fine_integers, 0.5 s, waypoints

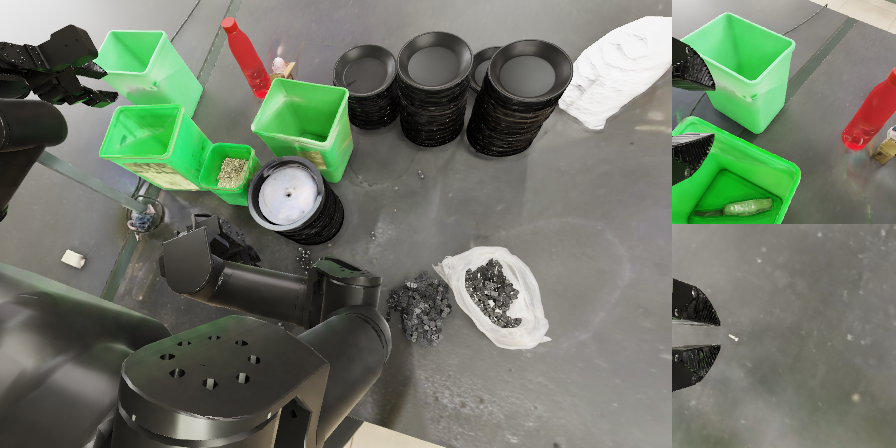R 185 63 56, 0 0 -100, 80 60 0, 16. L 436 417 338, 53 23 -82, -64 -53 -56, 38. Camera 108 -324 857, 27 26 -93, 30 -94 -18
18549,6321,5588,13981,28089,38,1643,43623,41685,33776,-23402,11778,-5346,3833

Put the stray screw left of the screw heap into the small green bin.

18173,7314,2271,13986,28094,51,1748,43612,41695,33761,-23381,11772,-5351,3865
